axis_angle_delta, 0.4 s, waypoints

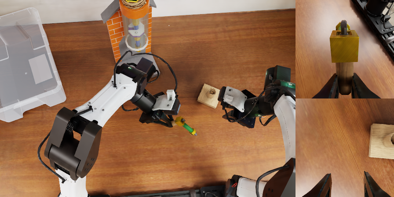R 257 -254 127, 18 43 -88, 91 -41 -2, 35. L 235 -61 128, -47 -66 -58, -88 41 25, 15. Camera 23 29 893, 37 -3 -93, -8 -100 0

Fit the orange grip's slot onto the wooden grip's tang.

right position: 0.7 -6.0 -1.3; rotation: -0.96 0.21 0.16 16.3; gripper: 3.4
left position: 0.3 0.9 -1.0; rotation: 0.95 -0.26 0.16 3.2; gripper: 0.0
